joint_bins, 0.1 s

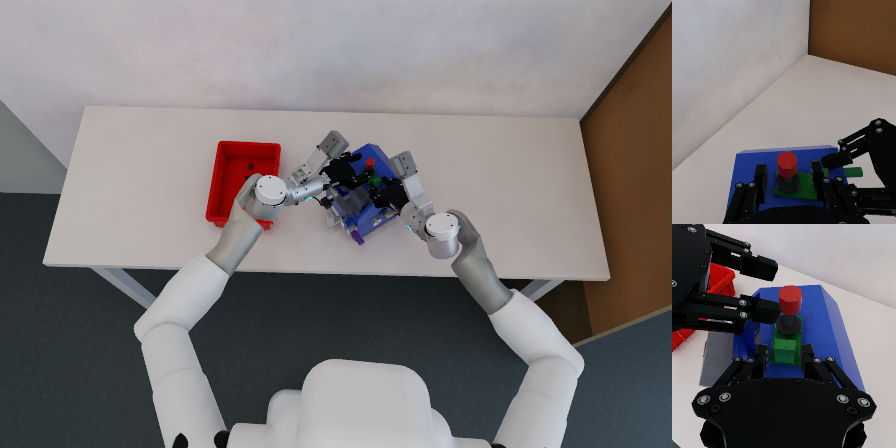R joints 50 31 -50 -96 66 48 -20, 592 -42 224, 72 45 -53, 53 -85 0, 29. L joints -57 30 53 -76 -50 28 -20, 623 -2 256, 55 -74 -37, -80 -60 0, 42. Camera 30 42 1267, 40 1 -92, 5 -100 1

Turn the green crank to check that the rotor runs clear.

124 135 133 117 134 131 124 107 129 137 124 118 124 132 127 255
